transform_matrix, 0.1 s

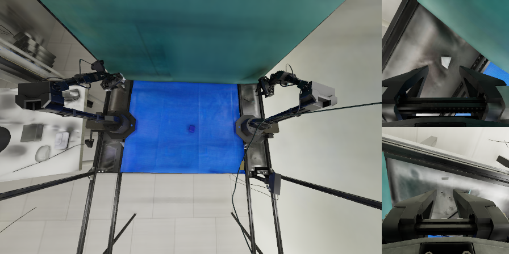R 284 -558 44, 0 0 -100, -96 -26 0, 24. L 299 505 45, 34 5 -94, 54 -83 15, 48. Camera -163 2 786, 21 -4 -98, 2 -100 5
right matrix: 0.264 -0.964 0.002 0.284 -0.964 -0.264 -0.002 -0.558 0.002 -0.001 -1.000 0.044; gripper: 0.024
left matrix: 0.770 0.538 0.345 0.299 0.557 -0.829 0.049 0.505 0.312 0.154 -0.937 0.045; gripper: 0.048

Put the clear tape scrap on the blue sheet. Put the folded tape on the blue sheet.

right matrix: 0.249 -0.969 0.004 0.283 -0.969 -0.249 -0.008 -0.565 0.009 -0.002 -1.000 0.040
left matrix: 0.777 0.526 0.346 0.301 0.546 -0.837 0.044 0.501 0.312 0.155 -0.937 0.038
